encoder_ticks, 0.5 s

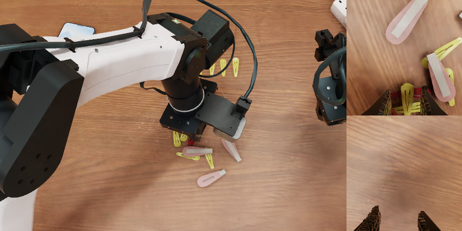R joints 2 90 63 -55 -3 -13, 305 -234 97, 15 4 -99, 29 -96 0, 35. L joints -36 120 82 -49 9 74, 295 -8 26, -6 -16 -99, -93 36 0, 26. Camera -6 -24 699, 44 8 -90, 7 -100 -6
2071,3077,2760,1417,2016,1898,35,1638,3408,2983,1485,2148,2886,26

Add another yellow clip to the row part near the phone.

2071,3077,2760,1417,2016,1898,36,1638,3412,2983,1486,2143,2875,25
